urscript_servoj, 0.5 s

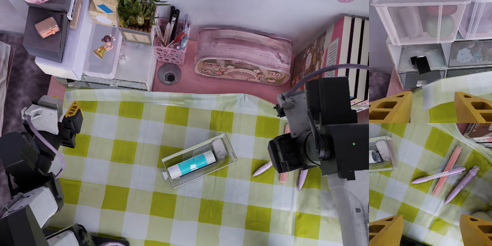R joints 11 82 82 -81 -2 -14, 258 -171 198, 14 7 -99, 43 -90 0, 52. L joints 33 82 10 49 37 13, 310 316 80, 94 -9 -32, -9 -100 1, 39. Camera 106 16 955, 22 3 -97, 14 -99 0
servoj([0.1988, 1.4304, 1.4254, -1.4202, -0.0351, -0.2384]) # right
rq_move(115) # right
servoj([0.5792, 1.4269, 0.1709, 0.8580, 0.6393, 0.2285]) # left
rq_move(150) # left

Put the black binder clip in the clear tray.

servoj([0.1611, 1.4160, 1.4331, -1.4169, -0.0319, -0.2058]) # right
rq_move(111) # right
servoj([0.5612, 1.6161, 0.1994, 1.1774, 0.6253, 0.1695]) # left
rq_move(148) # left
